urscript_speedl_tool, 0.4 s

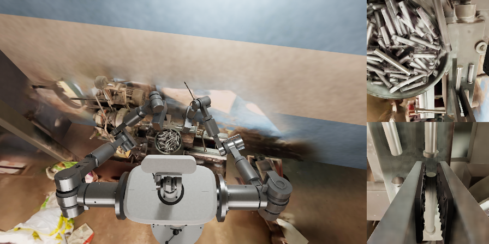R 14 1195 661, -22 97 4, -15 1 -99, 7. L -123 1093 622, 8 100 -1, 19 -1 98, 94. Camera 1414, 1 86 51, 100 -1 0

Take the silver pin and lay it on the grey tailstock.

speedl(in_tool([0.003, 0.001, 0.011, 0.00, 0.00, 0.00]), a=5) # right
rq_move(255) # right
speedl(in_tool([0.000, 0.000, 0.000, 0.00, 0.00, 0.00]), a=5) # left
rq_move(0) # left
